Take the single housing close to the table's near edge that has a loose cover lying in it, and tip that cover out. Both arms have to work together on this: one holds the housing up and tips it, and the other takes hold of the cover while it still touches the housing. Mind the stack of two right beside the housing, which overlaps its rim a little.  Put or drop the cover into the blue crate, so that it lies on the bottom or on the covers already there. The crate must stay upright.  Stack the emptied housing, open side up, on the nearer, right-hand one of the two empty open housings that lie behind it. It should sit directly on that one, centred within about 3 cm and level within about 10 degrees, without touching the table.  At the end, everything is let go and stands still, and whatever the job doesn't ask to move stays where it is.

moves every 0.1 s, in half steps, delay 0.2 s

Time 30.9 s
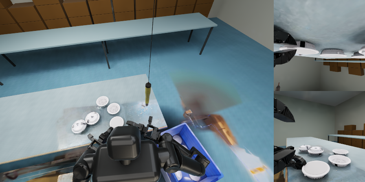C551 R471732350407507536506600497071e597733277 L436775358549525583513403522011e403739226

L501502498498500499495
L501502498500500500495
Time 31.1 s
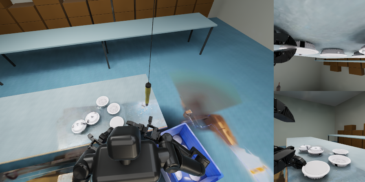C551 R471732350407507536506600497071e597733277 L436774359549525583513403522006e402739226

hold
hold
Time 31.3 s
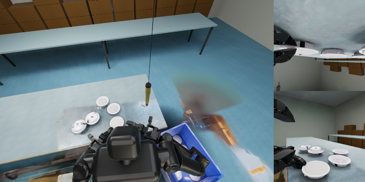C551 R471732350407507536506600497071e597733277 L436774359550525583513403522006e402739226

hold
hold
